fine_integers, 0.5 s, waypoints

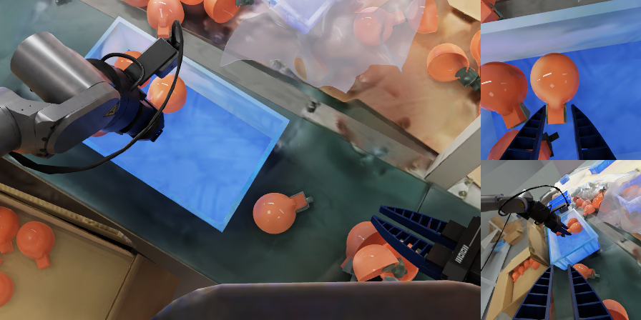R 260 -172 217, 54 80 -25, 62 -58 -53, 20. L 479 147 28, 24 -20 -95, -65 -76 -1, 34. Camera 122 5 930, 29 -1 -96, -2 -100 0
26032,-17242,21730,-19337,-3927,-10848,1981,47899,14718,2780,28112,-10496,4610,3381

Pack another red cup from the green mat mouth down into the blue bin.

26040,-17251,21732,-19338,-3931,-10848,2008,47199,13566,11846,27344,-11741,4512,3278
